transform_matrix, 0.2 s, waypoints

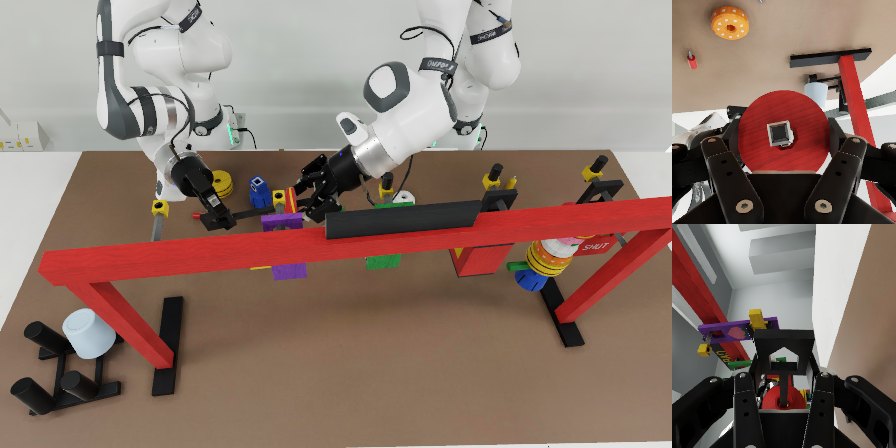R 557 -232 224, 80 60 4, -4 12 -99, 46. L 544 -99 237, 17 -79 -59, 98 12 13, 70. Camera 1047 -42 876, -58 3 -81, 3 100 2
right matrix: 0.596 -0.039 0.802 0.557 -0.794 0.119 0.596 -0.232 -0.119 -0.992 0.040 0.224; gripper: 0.046
left matrix: 0.033 0.985 0.169 0.544 0.605 0.115 -0.788 -0.099 -0.795 0.128 -0.592 0.237; gripper: 0.070

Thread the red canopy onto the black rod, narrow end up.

right matrix: 0.596 -0.040 0.802 0.558 -0.793 0.122 0.596 -0.233 -0.122 -0.992 0.042 0.225; gripper: 0.007
left matrix: 0.027 0.984 0.175 0.543 0.606 0.123 -0.786 -0.096 -0.795 0.127 -0.594 0.238; gripper: 0.030
